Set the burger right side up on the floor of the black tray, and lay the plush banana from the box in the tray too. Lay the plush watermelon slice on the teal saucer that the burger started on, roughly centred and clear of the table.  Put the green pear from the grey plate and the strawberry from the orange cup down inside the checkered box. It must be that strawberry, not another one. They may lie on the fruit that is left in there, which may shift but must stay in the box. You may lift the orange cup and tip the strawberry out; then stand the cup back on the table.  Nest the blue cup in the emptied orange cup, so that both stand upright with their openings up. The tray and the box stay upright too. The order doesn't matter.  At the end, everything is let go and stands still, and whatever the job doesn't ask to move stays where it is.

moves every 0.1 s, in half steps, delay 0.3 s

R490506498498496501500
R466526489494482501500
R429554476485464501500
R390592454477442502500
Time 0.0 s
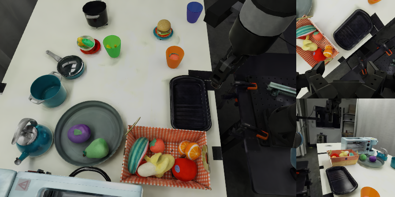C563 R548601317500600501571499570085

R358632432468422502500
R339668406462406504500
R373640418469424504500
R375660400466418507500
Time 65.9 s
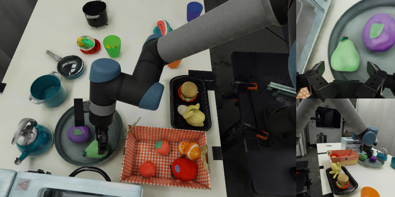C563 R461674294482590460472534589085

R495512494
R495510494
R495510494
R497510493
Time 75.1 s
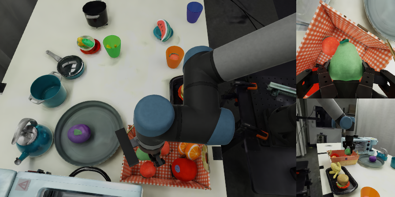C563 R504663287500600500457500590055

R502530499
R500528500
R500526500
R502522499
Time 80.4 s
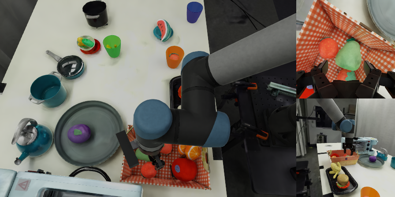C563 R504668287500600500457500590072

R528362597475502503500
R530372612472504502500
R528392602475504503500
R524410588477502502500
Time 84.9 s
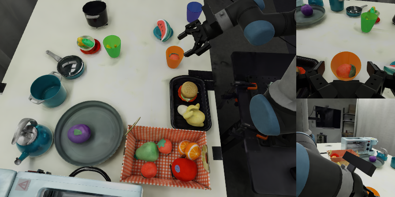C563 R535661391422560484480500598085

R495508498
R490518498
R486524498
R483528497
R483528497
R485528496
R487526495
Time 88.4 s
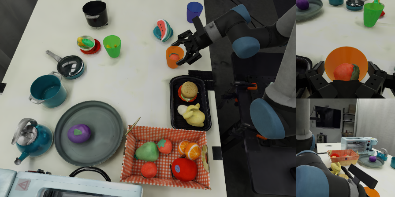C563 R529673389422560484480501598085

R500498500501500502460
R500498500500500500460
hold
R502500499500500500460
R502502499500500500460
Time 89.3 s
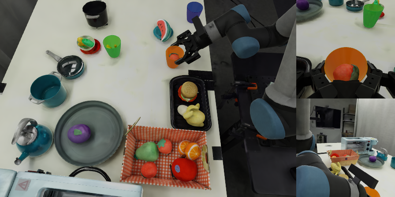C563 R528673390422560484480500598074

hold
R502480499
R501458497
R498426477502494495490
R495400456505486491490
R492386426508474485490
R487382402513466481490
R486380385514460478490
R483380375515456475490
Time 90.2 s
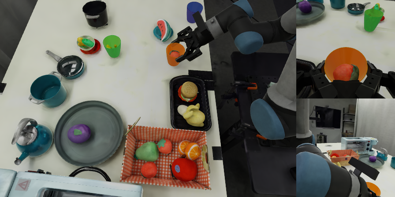C563 R528667389422561483479500598074

R485382374515456475490
R485384374515456475490
R486400391514462478490
R488416408512468483490
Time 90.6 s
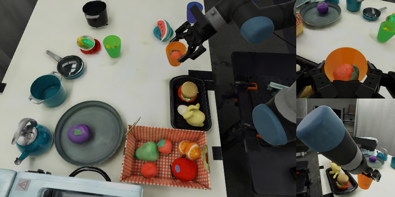C563 R527652375432569475463498593074

R493440437510478489490
R496462462506486493490
R497478479505492496490
R498488490
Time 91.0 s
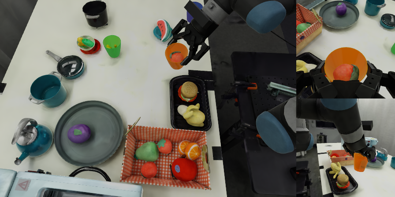C563 R525640362443576468448497586074

R498492496
R497494499
R498494501
hold
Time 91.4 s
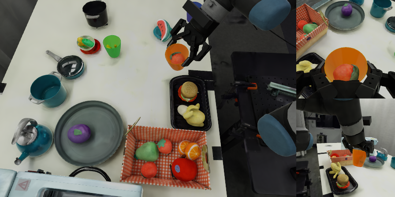C563 R525637358447578467444497583074

hold
hold
hold
hold
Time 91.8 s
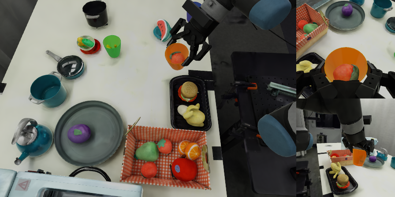C563 R525636358447578468444496583074

hold
R498504492500498500490
R492510473502490495490
R483518444508476489490
R473528409516460482490
R464534376523444474490
R460540344530432470490
R460542320538420469490
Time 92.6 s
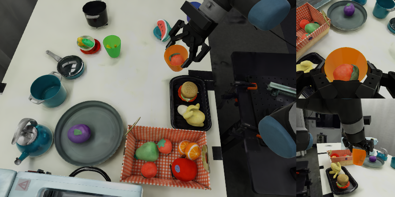C563 R524636356449579467442497582074

R463540303545412468490
R467536294552406469490
R474530289556404474490
R479524291558404477490
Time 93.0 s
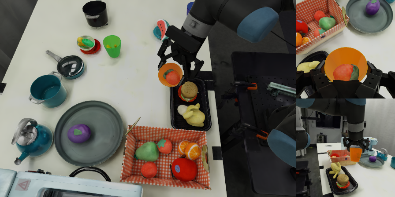C563 R519641338469589465421497562074

R485516299557408484490
R492510314552416489490
R497504334548426493490
R499500361539438497490
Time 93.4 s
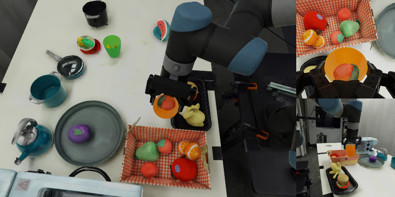C563 R516645316490597476405498530074

R500498396529454500490
R500498434518470500490
R500500462512482501490
R500500480506490499490
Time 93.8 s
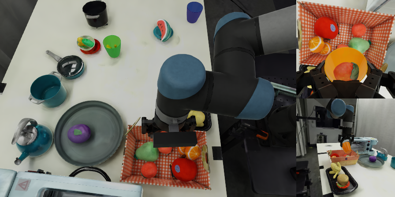C563 R515646294500600496400499496074

R500502491
R500502496
hold
hold
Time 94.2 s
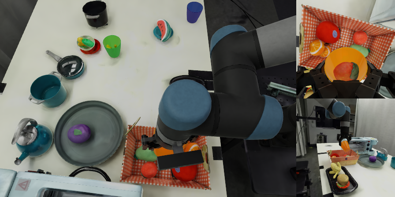C563 R515645286500600503401500484074

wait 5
R498508501508502503490
R499518503515502504490
R499528503525500506490
R499534503529500506490
R501538502531500505490
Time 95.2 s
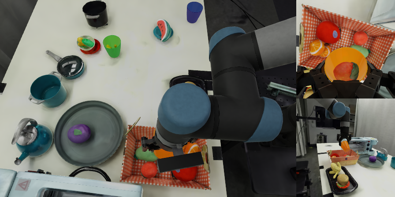C563 R515646285500600504402501483074

R501536502529500506490
R503534501529500506490
R504532503529500506490
R504530503529500506490
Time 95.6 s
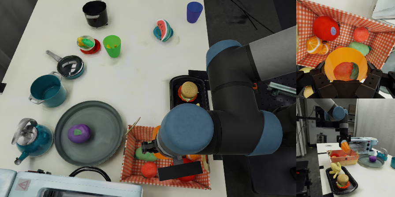C563 R515649286497599516401500483074

R504526503529500504490
R503524501524500504490
R503520501524500504490
R503520501524500504490
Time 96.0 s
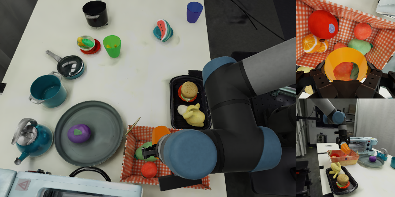C563 R515653286495596528401500483074

R501518502522500505490
R501516502522500505490
R503516501520500504490
R503514501520500504490
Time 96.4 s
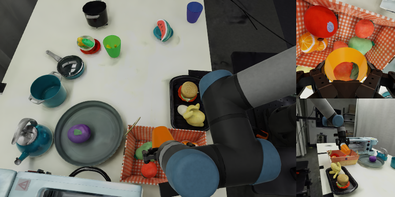C563 R515655286493592538402500483074

R503512501514502502490
R503510501517502503490
R504510503517500503490
R501508502520500504490
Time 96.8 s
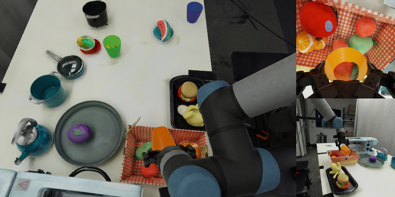C563 R514657286492589545402500483074

R501508502522500505490
R501508502522500505490
R500506500520500504490
R498506501524500504490
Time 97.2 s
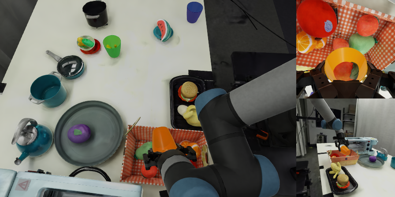C563 R515658287491585552401500483074

R498506501527500505490
R498506501532500507490
R498504501529500506490
R499504503539500508490
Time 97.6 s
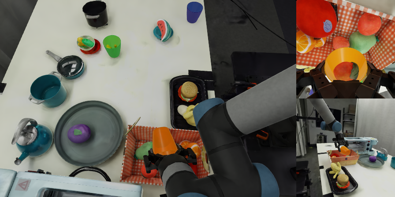C563 R515659287490580559401500483074

R499502503546500509490
R499500503553500510490
R499498503556500511490
R498496501551500509490
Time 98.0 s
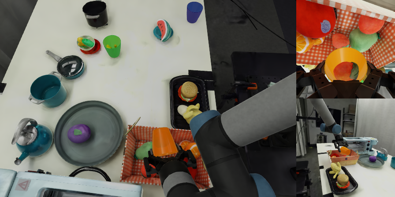C563 R515659287488572568401500483074

R498496501544498508490
R497498499529498506490
R499498498520498504490
R499500498510500502490
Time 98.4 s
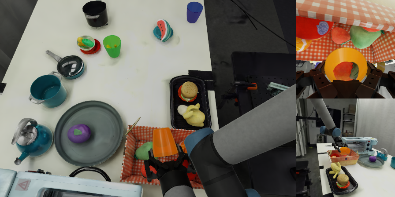C563 R515660288486555582401500483074

hold
hold
hold
hold
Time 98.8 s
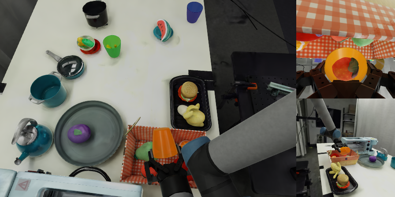C563 R515659288484544588401500483074

hold
hold
hold
R500494500493500499490
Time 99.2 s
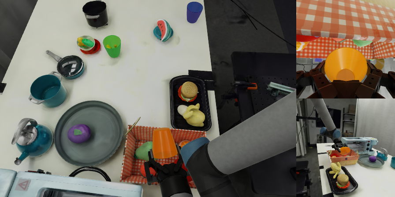C563 R515659288485544589401500483074

R500488500484500499490
R500478500471500496490
R502470499459500493490
R502462499449500491490
R502456499443500491490
R502452499440500491490
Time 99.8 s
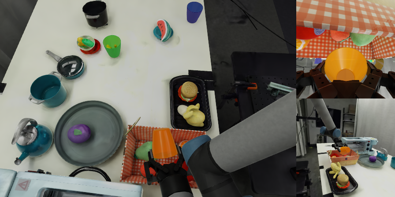C563 R514658287485549586401500483074

R502450499438500491490
R501448497438500490490
R501448497438500490490
R501444497438500490490
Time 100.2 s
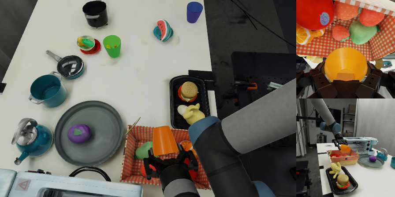C563 R515654287487565575401500483074

R501442497436500490490
R502432508438502491490
R503424521438506491490
R508412549447512492490
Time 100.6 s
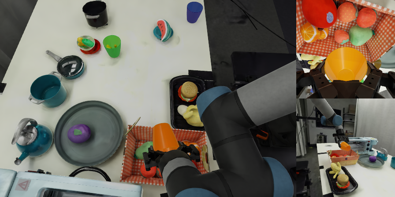C563 R515648286492584554401501483074

R513400574454520491490
R513406580465520492490
R512416578472520493490
R509440557482514495490
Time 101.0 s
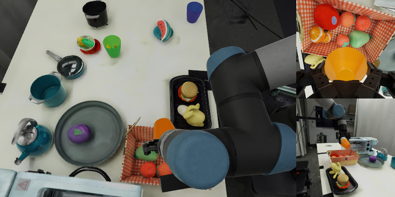C563 R515641288496594534401501485074

R506460537488510499490
R503476521494506501490
R501486511
R501492506
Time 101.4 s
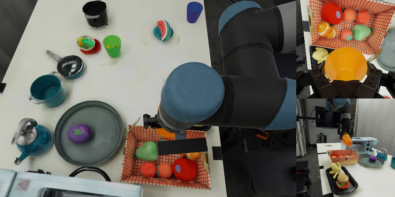C563 R517630297502598519400503493074

R500494504
R499496503
hold
hold
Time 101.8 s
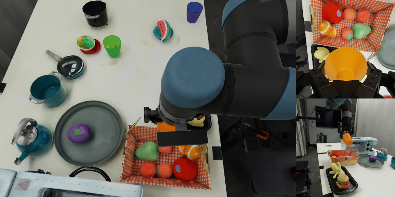C563 R517628299502598518400503495074

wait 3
R500506504497502499490
R498518519492506497490
R493538541483516497490
R489562567473526495490
R487584595460536495490
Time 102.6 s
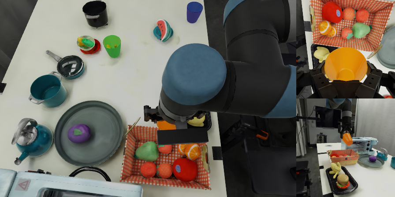C563 R517628299502598517400503495074

R488602621450548497490
R489614645439558502490
R492618667433566507490
R499616686428574516490
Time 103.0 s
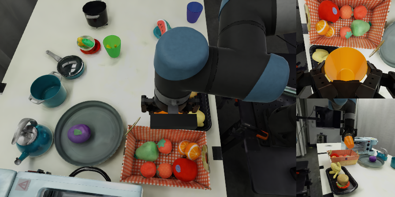C563 R516633307504600507400504504074

R507608702426580526490
R515596714428584534490
R526580724432588543490
R537566730437588550490
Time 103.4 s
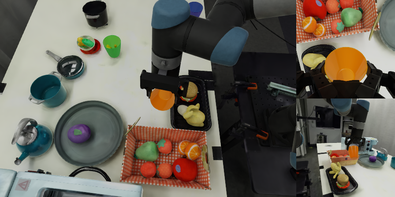C563 R514647326500598479404506529074

R550550728445588552490
R562538721452584553490
R569526704462578551490
R572516681471570547490
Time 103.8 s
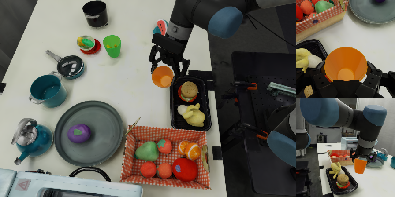C563 R515656349477588458417505556074

R567510647478558539490
R553506608485542529490
R536506567491528518490
R522506536494516511490
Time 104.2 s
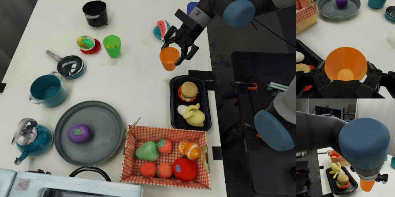C563 R523660378441569458443502582074

R512506516496508506490
R507506506
R504506500
R503504496
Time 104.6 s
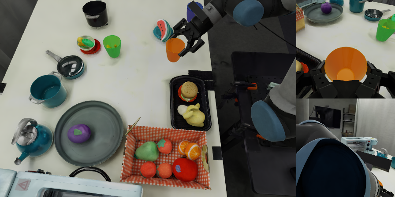C563 R528660389430561464455500589074

R502504495
R500504496
hold
hold
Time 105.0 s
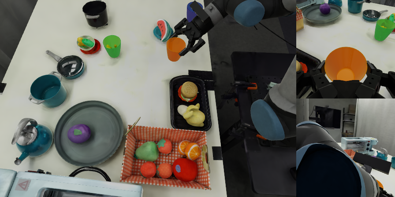C563 R529660389428560465456500590074

hold
hold
hold
R500508500
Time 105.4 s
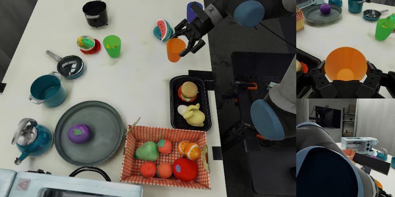C563 R529661389428560464456501590074

R500516500
R500524500
R500526500
R500526500
R500526500
R500524500
R500522500
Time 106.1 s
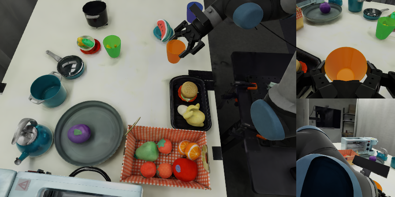C563 R529663389428560464456501590074

R500522500
R500520500
R500518500
R500516500
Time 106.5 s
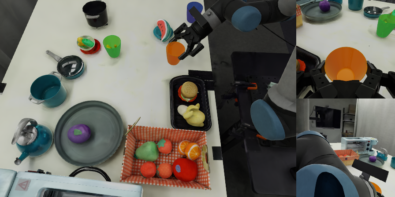C563 R529666389428560464456501590074

R500514500
R500512500
R500512500
R500510500
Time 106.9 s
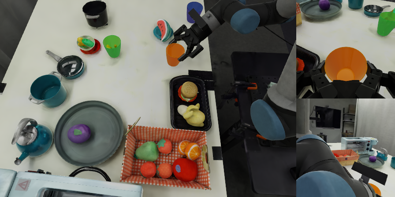C563 R529668389428560464456501590074

R500510500
R498510501
R498508501
R500508500
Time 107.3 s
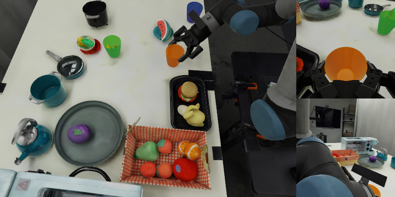C563 R529670389428560464456501590074

R500508500
R500508500
R500508500
R500508500
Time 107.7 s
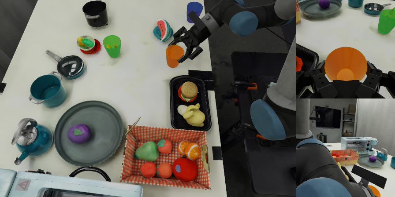C563 R529671389428560464456501590074

R500510500
R500508500
R500506500
hold
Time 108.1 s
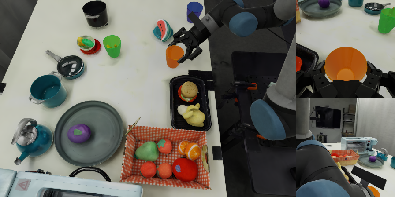C563 R529672389428560464456501590074

hold
hold
hold
hold
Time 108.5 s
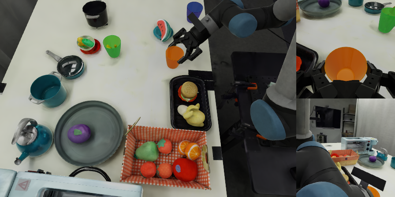C563 R529672389428560464456501590074

R500500500500500500514
R500498500500500500511
R500498500500500500511
R500498500500500500511
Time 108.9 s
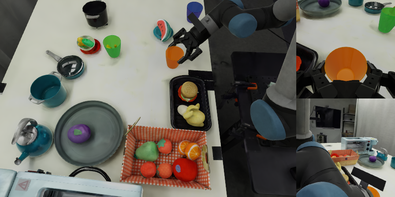C563 R529673389428560464456501590074

R500498500500500500510
hold
hold
hold
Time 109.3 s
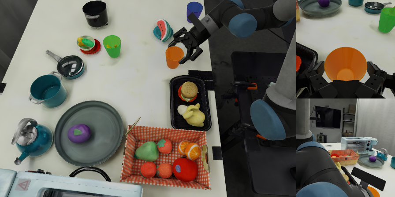C563 R529673389428560464456501590085

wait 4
R506486504
R512472507
R521450512
R531432519
R532430520
R531434519
R523452516
